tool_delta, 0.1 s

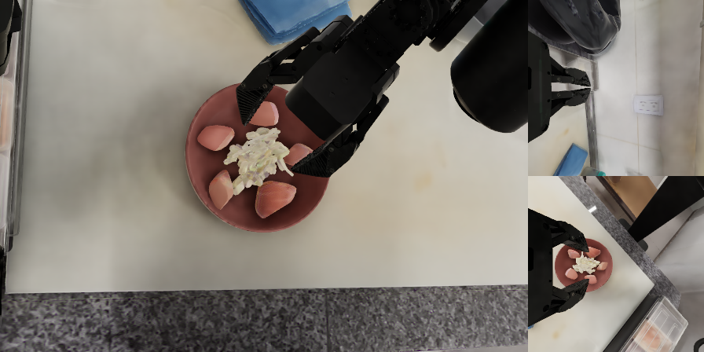R 224 601 161, -17 94 -29, -75 7 66, 67. L -61 527 337, 6 28 96, 100 2 -7, 4. Camera 716, 33 92 20, 94 -34 0

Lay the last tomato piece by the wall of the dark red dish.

R438501454497478494503 L500500500500500500499
